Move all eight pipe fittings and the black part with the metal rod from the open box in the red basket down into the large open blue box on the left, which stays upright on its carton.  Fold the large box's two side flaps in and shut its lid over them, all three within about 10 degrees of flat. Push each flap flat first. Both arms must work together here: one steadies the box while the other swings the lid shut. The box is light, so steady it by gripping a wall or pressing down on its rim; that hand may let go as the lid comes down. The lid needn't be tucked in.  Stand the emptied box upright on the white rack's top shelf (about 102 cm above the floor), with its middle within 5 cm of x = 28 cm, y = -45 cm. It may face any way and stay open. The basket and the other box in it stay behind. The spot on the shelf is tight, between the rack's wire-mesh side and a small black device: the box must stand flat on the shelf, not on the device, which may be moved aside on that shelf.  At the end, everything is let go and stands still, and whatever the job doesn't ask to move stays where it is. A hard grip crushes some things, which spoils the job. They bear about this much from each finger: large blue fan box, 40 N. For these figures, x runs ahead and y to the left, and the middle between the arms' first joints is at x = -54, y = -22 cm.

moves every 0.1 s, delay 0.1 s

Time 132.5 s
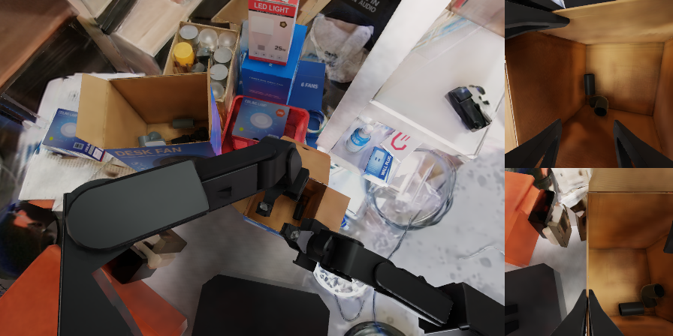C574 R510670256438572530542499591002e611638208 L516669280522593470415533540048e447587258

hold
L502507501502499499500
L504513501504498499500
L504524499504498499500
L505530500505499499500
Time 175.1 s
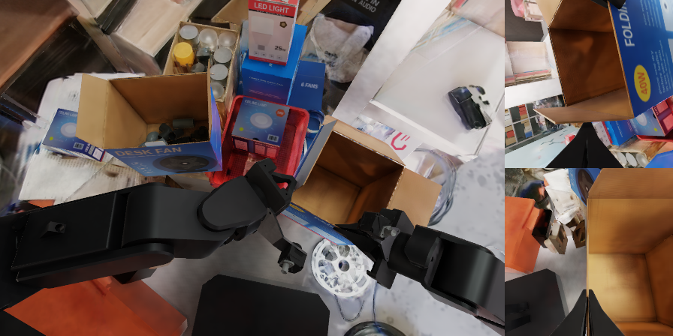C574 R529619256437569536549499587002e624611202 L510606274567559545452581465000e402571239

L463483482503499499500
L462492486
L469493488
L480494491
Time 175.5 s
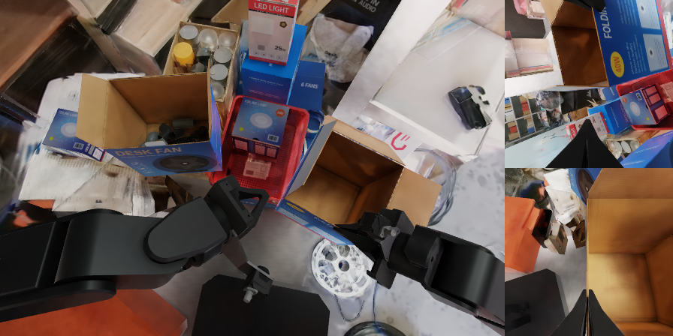C574 R529619256437569536549499587002e624610202 L498602268567558546453582466000e392571230

L486493494
L493493498
Re501495499 L497494499
Re501495499 L498494500
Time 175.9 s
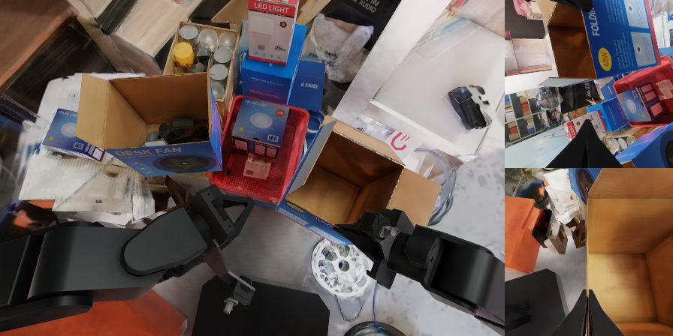C574 R528619256437569536549499587002e624610202 L494602266567558546453582466000e388572226

L498494501
L498494501
L498493501
L498495501
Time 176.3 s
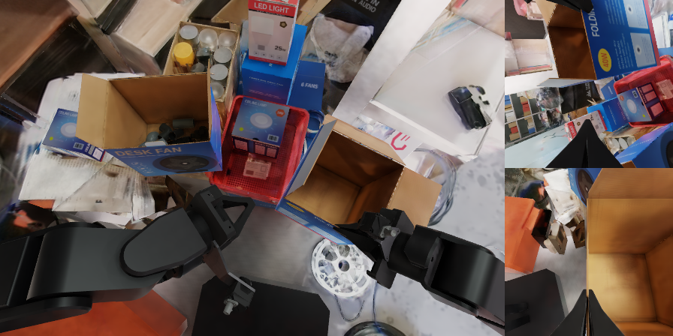C574 R529619256437569536549499587002e624609202 L494601266567557546453582467000e387572226

L499497501
hold
hold
R508495500499501500499 L496507502499497502500
R516490501499502500499 L493515502497494503500
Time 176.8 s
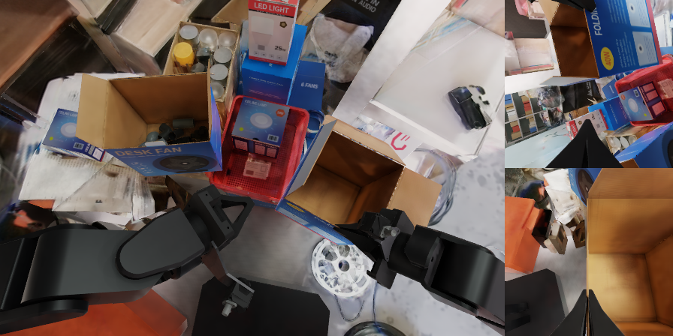C574 R529619255437569535549500587002e625609201 L493601266567557547453582467000e387572226

R535475506501506500499 L486535504494488505500
R550462509501509501499 L479554504491484508500
R558461524503511501499 L475570501487482511500
R555469535503509501499 L475573501486481511500
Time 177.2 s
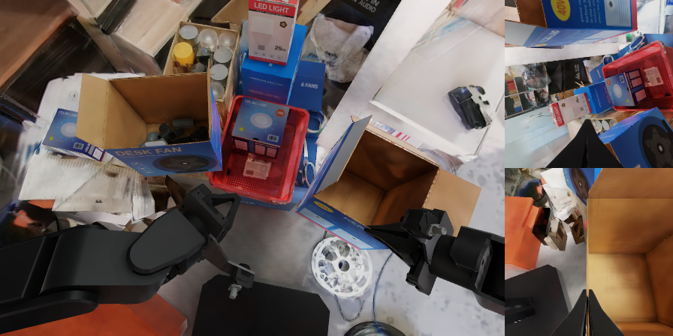C574 R542611256440570538553501585002e629605194 L487612269552564556457577453000e387574227

R547483547500507501499 L482574501487484510500
R541489554500506502499 L488576501487486509500
R537492558500505502499 L497578499486490508500
R535496558500504502499e486488524 L505577499487493507500
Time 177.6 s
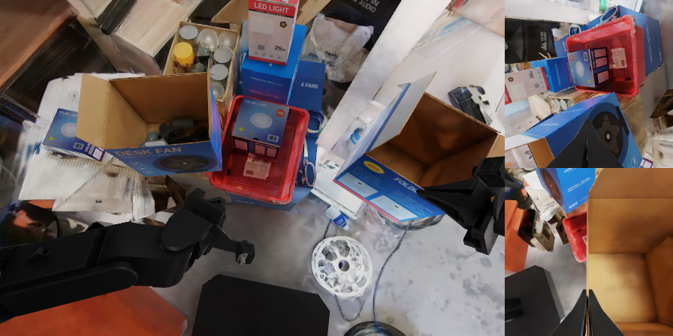C574 R562606274442570542558499582002e629602194 L479641271529579554464562430000e391582234

R532498554500504502499e485486524 L505575504488492506500
R532502549498505501499 L504576504487491506500
R527504545499503501499 L504575505488491507500
R524505544 L506575505488491507500
